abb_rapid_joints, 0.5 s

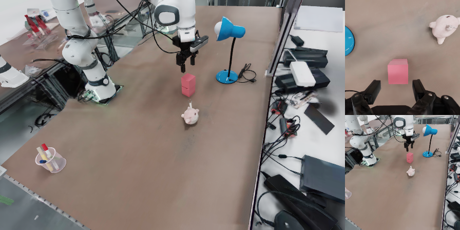R joints 17 9 1 -119 -1 128 38, 541 178 182, -1 -1 -100, -30 -95 1, 64. Camera 872 -603 745, -35 57 -74, 90 41 -12
MoveAbsJ [17.3,9.5,1.0,-119.3,-0.8,128.0,37.5], vmax, fine, tool0;
g_MoveTo 64.3;

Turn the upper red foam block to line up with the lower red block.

MoveAbsJ [17.3,8.8,1.1,-120.1,-0.6,128.5,37.4], vmax, fine, tool0;
g_MoveTo 64.6;
